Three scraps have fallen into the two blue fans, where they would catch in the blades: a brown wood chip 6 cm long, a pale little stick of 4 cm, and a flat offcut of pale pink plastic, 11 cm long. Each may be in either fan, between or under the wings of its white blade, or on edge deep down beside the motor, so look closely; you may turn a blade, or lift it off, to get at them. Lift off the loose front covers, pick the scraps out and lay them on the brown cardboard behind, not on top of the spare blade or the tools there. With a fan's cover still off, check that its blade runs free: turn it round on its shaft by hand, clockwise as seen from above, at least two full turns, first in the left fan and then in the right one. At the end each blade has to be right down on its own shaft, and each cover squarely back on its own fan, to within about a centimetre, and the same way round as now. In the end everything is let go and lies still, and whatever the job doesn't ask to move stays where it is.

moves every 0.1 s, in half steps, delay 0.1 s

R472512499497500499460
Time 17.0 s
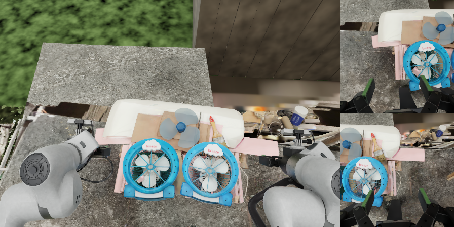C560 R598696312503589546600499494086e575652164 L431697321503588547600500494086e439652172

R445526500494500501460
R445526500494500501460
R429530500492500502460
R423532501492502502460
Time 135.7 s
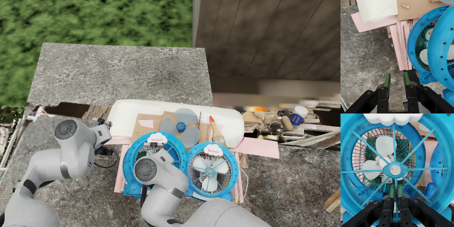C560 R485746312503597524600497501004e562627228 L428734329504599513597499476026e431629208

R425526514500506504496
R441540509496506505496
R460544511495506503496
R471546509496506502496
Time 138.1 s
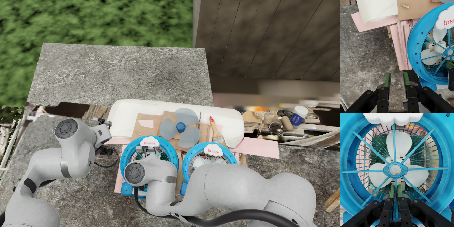C560 R475762314502597524600498498004e563634256 L429734330504599513597500476026e431629209

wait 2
R506508499
R511518499504500500496
R512526498
R512532493
R511528491
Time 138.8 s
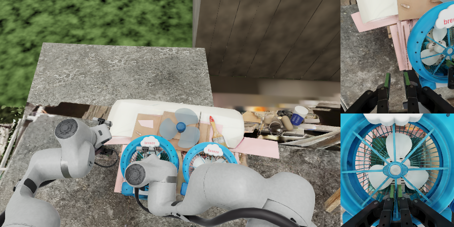C560 R476763314502596526600498499004e562634257 L429734330504599513597500476026e431629209

R510526492
R508524493
R508520493
R507522492
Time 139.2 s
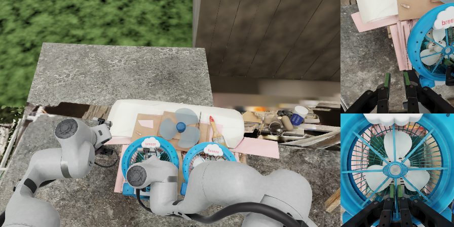C560 R476766314502596526600498498004e562635259 L429734330504599513597500476026e431629209

R507522492
R507520492
R507516492
R505510493
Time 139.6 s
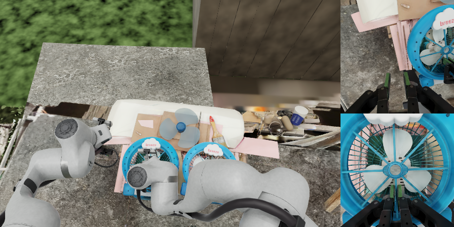C560 R476769314502596526600498498004e561636261 L429734330504599513597500476026e431629209

R506506494
R506506494
R506506494502500499518
R506506494502500499518
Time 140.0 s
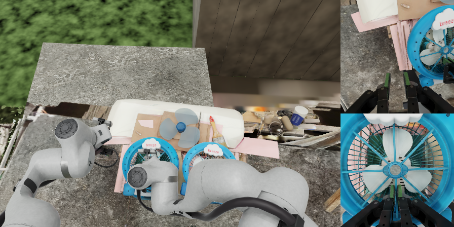C560 R476769314502596526600498498005e561636261 L429734330504599513597500476026e431629209

R506504494500500500516
R506502494499500498507
R505500497
hold
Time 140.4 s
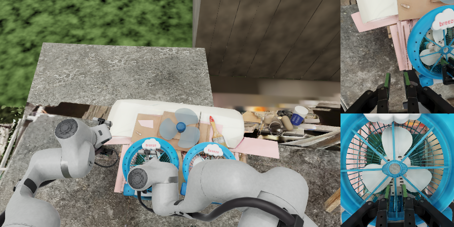C560 R477770313502596526600498499022e561636261 L429734330504599513597500476026e431629209

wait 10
R502476499497502499500
R502456499
R502426499494504501500
R503404501494504501500
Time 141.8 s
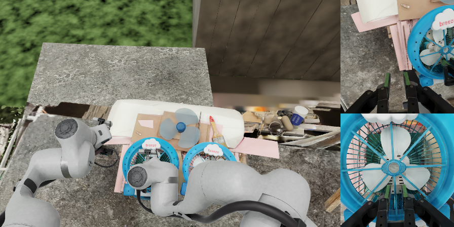C560 R477767313502597524600498496022e562635258 L429734330504599513597500476026e431629209

R530408501494504501500
R557420500494504501500
R571442500495504498500
R590466498496504497500
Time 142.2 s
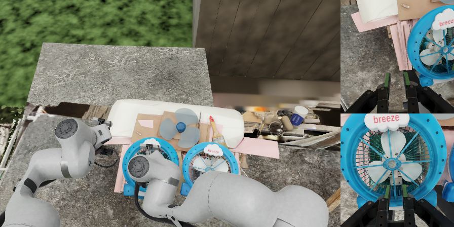C560 R479755312501598518600501492022e563630246 L429734330504599513597500476026e431629209

R598482496498504496500
R602490494499502498500
R605492499499502498500
R606492501498502501500
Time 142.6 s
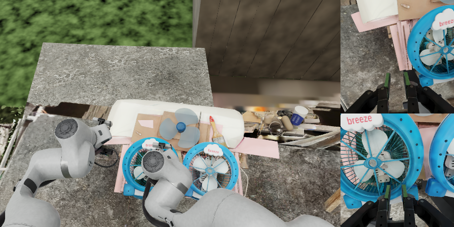C560 R493753310502599513599499489022e563627231 L429734330504599513597500476026e431629209

R599492502498502501500
R597492497498502501500
R596492495496502502500
R595492491496502502500
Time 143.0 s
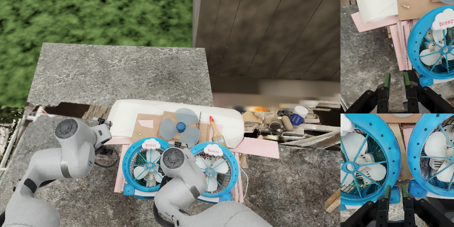C560 R508752310502599510599500485022e564627220 L429734330504599513597500476026e431629209

R597494490494504501500
R596496488494504501500
R593496487493502499500
R593502487493502499500
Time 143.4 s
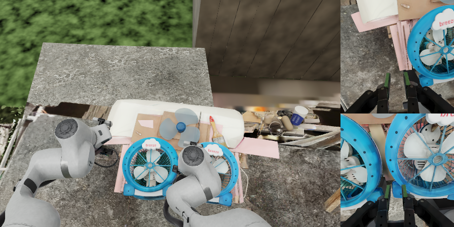C560 R523752309501600507598500481022e566627213 L429734330504599513597500476026e431629209

R589506488494502501500
R578508489492502502500
R565508489494500501500
R552508492494500501500
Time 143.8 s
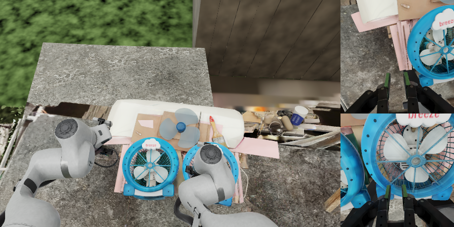C560 R536753308500600504598500478022e568627209 L429734330504599513597500476026e431629209

R543508495
R537508496
R531506499496498500500
R528506501
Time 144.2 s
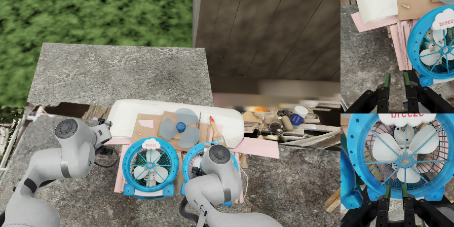C560 R542755306500600502597501477022e569628208 L429734330504599513597500476026e431629209

R526504502
R526504502496498500500
R526504502
R522504502
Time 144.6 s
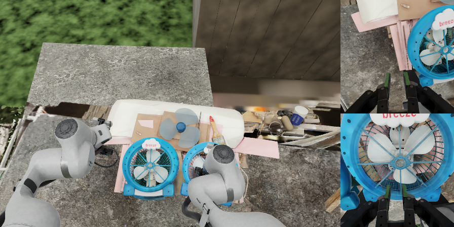C560 R544755306500600501597501477022e569628208 L429734330504599513597500476026e431629209

R517502502
R513502502
R508500502
R508500502
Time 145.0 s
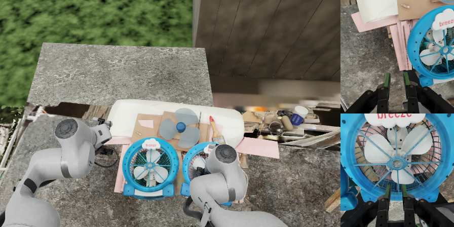C560 R546756306499600501597501476022e569627208 L429734330504599513597500476026e431629209

R508500502
R508500502
R506500503
R504500503
hold
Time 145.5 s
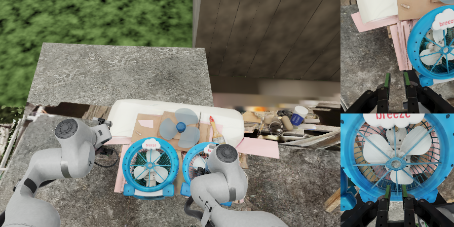C560 R547756306500600500597501477022e569627208 L429734330504599513597500476026e431629209

hold
hold
hold
hold
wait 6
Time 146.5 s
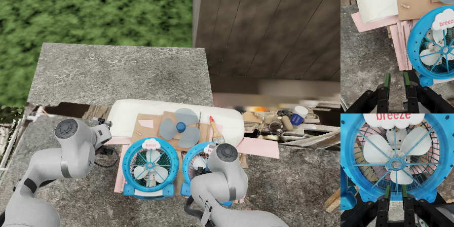C560 R547756306499600500597501478022e569627209 L429734330504599513597500476026e431629209

R500526500
R499548503
R499564503
R500574504
R504568503
R504558503
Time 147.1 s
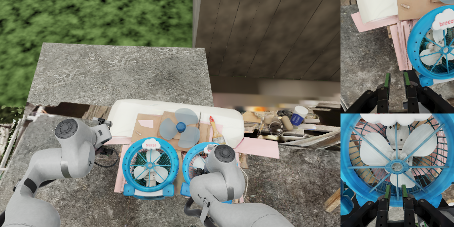C560 R546762306499600498598500479022e569626215 L429734330504599513597500476026e431629209

R504538503
R504524503505504497500
R504514503505504497478
R504508503505504497478
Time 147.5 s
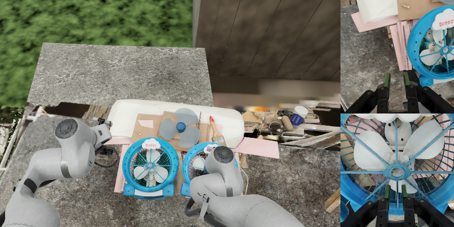C560 R546768306499600497598500479020e569626222 L429734330504599513597500476026e431629209

R502506504505506497481
R502506504505506497491
R501506502506504499495
R503504501
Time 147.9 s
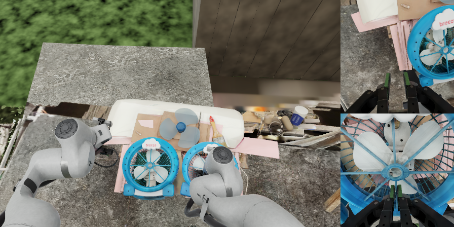C560 R546768307500600498597500478004e569626222 L429734330504599513597500476026e431629209

R502504499
R502504499
R502504499
R502504499
R502504499
R502486499
R502470499
R502444499 L528504494503502501500
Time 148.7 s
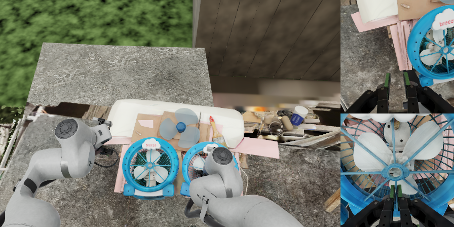C560 R546768307500600499597500478004e569626221 L429734330504599513597500477026e431629209

R503422496 L556506490
R513408495 L583510484504504498500
R519402494 L599510480504504498500
R527404492 L603508480504504495500
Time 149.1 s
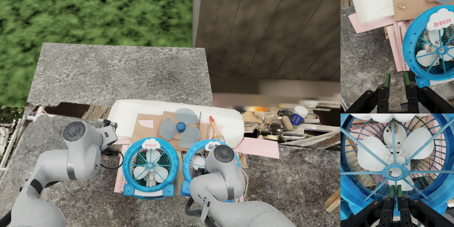C560 R549759308502600500597498476004e569627213 L437735328503599514597501475026e432630207

R547428490 L605508479504504495500
R568448490497496504496 L603508480504504495500
R584468490497494504496 L603508480505506497500
R596482488497494504496 L603508480505506497500
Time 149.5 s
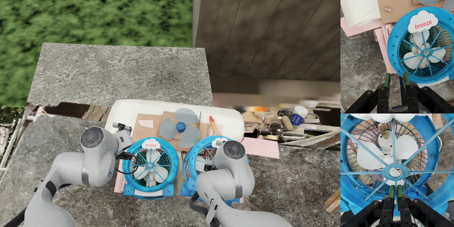C560 R557751309501600501597499475004e569628205 L451737325504599516596501473026e432630205

R601488488497494504496 L605508479504504495500
R600488486497494504496 L605508479504504495500
R598488487498494501496 L605508479503504496500
R595486486498494501496 L605510479503506496500
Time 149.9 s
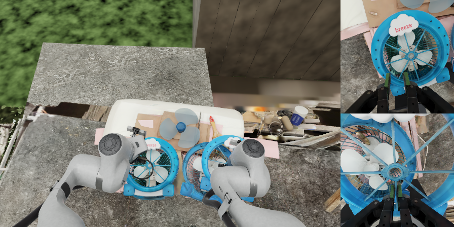C560 R570752309501600500597499475004e570628205 L464738323505598518596501471026e431631205

R593486487499494503496 L604510482503506496500
R593486487499494503496 L606512481503504496500
R596488488499494503496 L607516482501504497500
R594488489499494503496 L607518482501504497500
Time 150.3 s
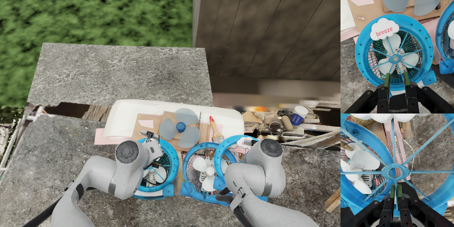C560 R585751309502600500597498474004e570628205 L478739320506598521595501468026e432630205

R593490490500494504496 L609518483500506496500
R593492495500494504496 L612516484500506496500
R593492499500494504496 L613514486500506496500
R594494505500494504496 L616512486498504496500
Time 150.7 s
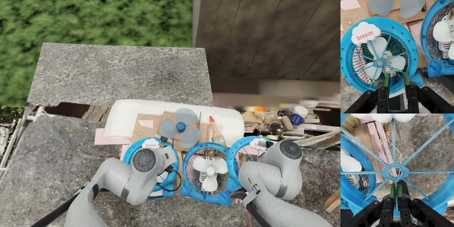C560 R600751307502600500597498474004e570628206 L491741316507597523594501466026e434629208

R594494510500494504496 L617514488498504496500
R596496513499494503496 L619514487498504496500
R598496512499492503496 L619516487498506496500
R592496513499492503496 L614516487498506496500
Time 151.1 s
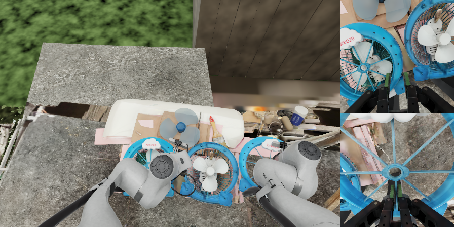C560 R615750306502600500597498474004e573627211 L507743314509596525593501464026e438627214

R583496514500494504496 L602514490498506496500
R571496513500494504496 L587512493
R550496511500494504496 L564510497
R542498511501494502496 L555508500
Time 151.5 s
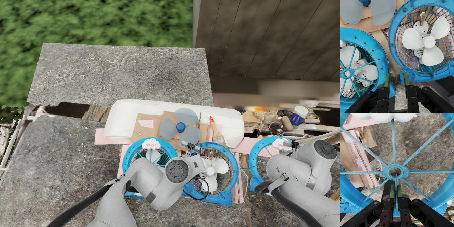C560 R625750307501600500597499474004e576626215 L518744312511596525593500462026e442626218

R535496510501494502496 L548506501
R534496508501494502496 L548506501
R533494507501494502496 L544506501501504502500
R532494508501494502496 L542506502
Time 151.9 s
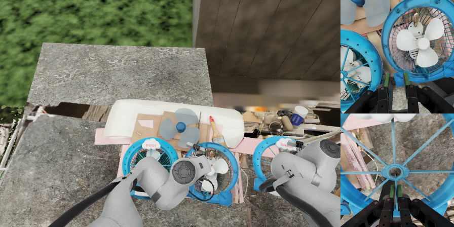C560 R629750307501600499597499474004e577625218 L523745311511596525592500462026e444626221

R531494506501494502496 L538506502
R529496507501494502496 L537504505
R529496507501494502496 L535504506
R524496507501494502496 L529504507
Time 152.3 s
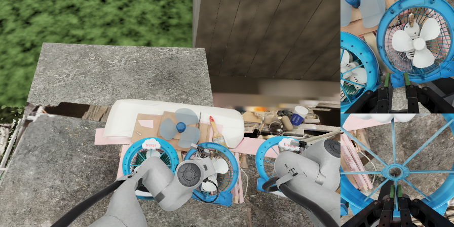C560 R632750307501600499597499474004e578625219 L526745309511596525592500461026e445626222

R519496506501494502496 L523504508
R513494507501494502496 L518504508
R510494506501494502496 L516502509
R510494506501494502496 L514502508
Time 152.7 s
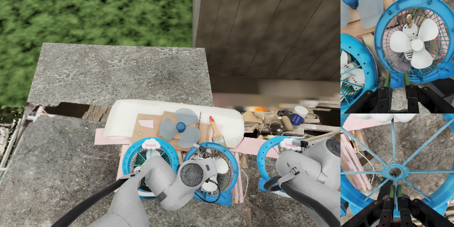C560 R634751307501600499597499474004e579625220 L528745310511596526592500461026e446626224

R509494504501494502496 L510502506
R506496503 L504502503
R504496503
hold
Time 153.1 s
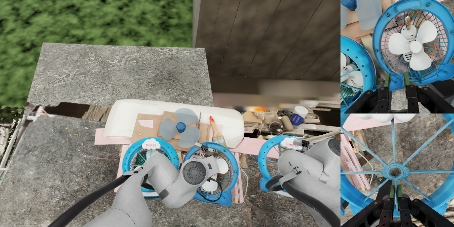C560 R636750308501600500597499476004e579625221 L530746311511596525592500460026e447626226

R495500503
R494500501
R493500499
R495500498
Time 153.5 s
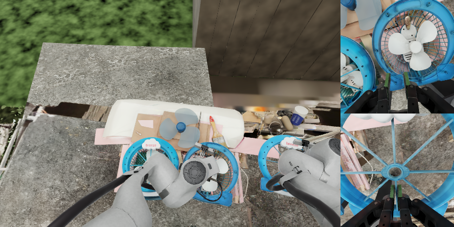C560 R635750308501600500597499477004e580625221 L530746311511596525592500460026e447626226

R496498497
R496498497
hold
hold
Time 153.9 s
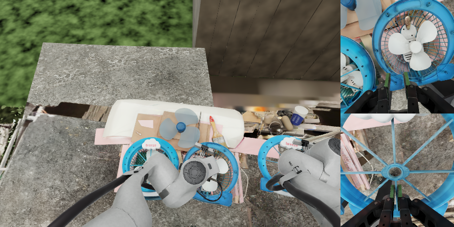C560 R635750308501600499597499477004e580625221 L530746311511596525592500460026e447626226

hold
hold
hold
hold
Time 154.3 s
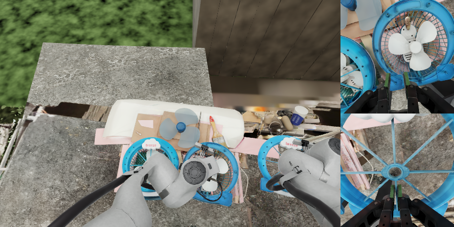C560 R635750308501600499597499477004e580625221 L530745311511596525592500460026e447626226

L496502497
hold
hold
hold
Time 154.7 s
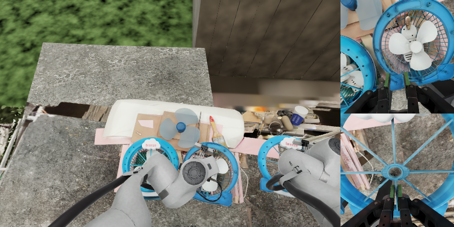C560 R635750308500600499597499477004e580625221 L529746311511596525592500460026e447626226

hold
hold
L520512519498494496514
L538524541495488496514
L541524541495490496511
